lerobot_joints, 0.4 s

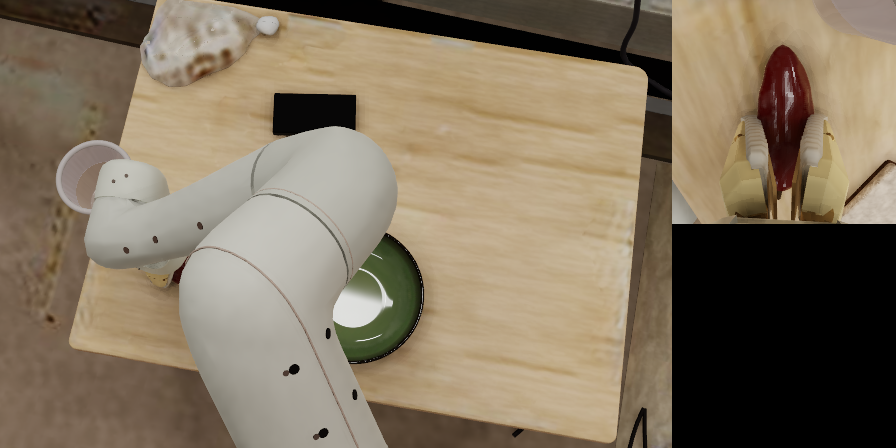R joints 37 42 36 101 -40 47 -162, 468 243 15, 0 1 -100, 98 -19 0, 48. Camera 237 -45 1233, 26 5 -96, 19 -98 0
{"j1.pos": 37.4, "j2.pos": 42.5, "j3.pos": 36.2, "j4.pos": 100.7, "j5.pos": -40.2, "j6.pos": 46.9, "j7.pos": -162.3, "grip.pos": 32}

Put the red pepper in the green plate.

{"j1.pos": 35.1, "j2.pos": 37.8, "j3.pos": 37.3, "j4.pos": 102.4, "j5.pos": -36.3, "j6.pos": 48.5, "j7.pos": -166.0, "grip.pos": 27}
